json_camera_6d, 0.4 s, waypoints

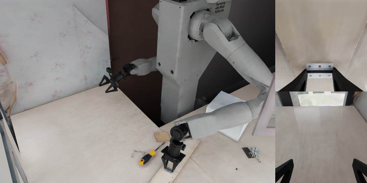R -220 -23 1481, -77 58 -24, -55 -45 70, 89. L 156 376 1115, -16 92 35, 81 33 -48, 37. Camera 969, 0 -83 -56
{"right": {"position": [-0.220, -0.023, 1.481], "rotation": [-0.304, -0.678, -0.669, -0.554, -0.445, 0.703], "gripper": 0.089}, "left": {"position": [0.156, 0.376, 1.115], "rotation": [0.559, -0.209, 0.802, 0.813, 0.327, -0.482], "gripper": 0.037}}

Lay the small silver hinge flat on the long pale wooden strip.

{"right": {"position": [-0.220, -0.023, 1.481], "rotation": [-0.304, -0.678, -0.669, -0.554, -0.445, 0.703], "gripper": 0.089}, "left": {"position": [0.154, 0.379, 1.114], "rotation": [0.559, -0.212, 0.802, 0.813, 0.329, -0.480], "gripper": 0.025}}
